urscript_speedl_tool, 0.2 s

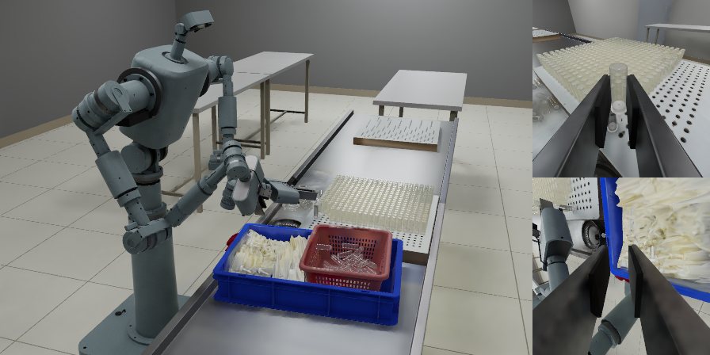R -19 679 1580, 24 80 55, -23 60 -77, 18. L 164 746 1862, 90 26 36, 37 1 -93, 14. Camera 889, 0 34 94, 100 0 0

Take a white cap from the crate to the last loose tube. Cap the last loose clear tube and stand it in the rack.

speedl(in_tool([-0.014, 0.093, -0.060, -0.11, -0.13, 0.13]), a=5) # right
rq_move(203) # right
speedl(in_tool([-0.065, 0.001, 0.024, 0.05, 0.13, -0.05]), a=5) # left
rq_move(255) # left
